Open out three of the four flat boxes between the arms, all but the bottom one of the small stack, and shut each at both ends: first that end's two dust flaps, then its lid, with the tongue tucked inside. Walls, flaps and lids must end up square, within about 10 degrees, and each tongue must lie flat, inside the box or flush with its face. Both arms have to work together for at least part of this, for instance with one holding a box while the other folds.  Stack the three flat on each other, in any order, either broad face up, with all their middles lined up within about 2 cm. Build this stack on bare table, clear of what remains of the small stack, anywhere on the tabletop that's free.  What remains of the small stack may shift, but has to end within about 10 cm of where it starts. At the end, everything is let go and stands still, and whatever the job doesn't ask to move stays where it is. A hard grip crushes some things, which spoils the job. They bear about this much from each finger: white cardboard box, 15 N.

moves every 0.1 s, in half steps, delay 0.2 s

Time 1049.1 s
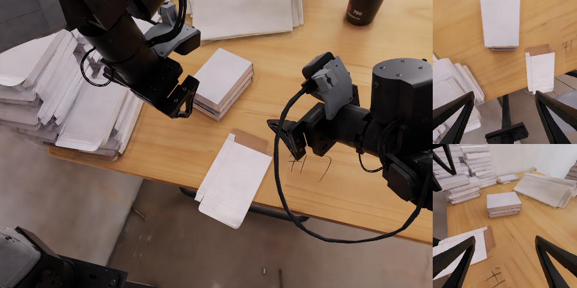C562 R520607328437543564572501570098 L466600327509599511579499439097

done
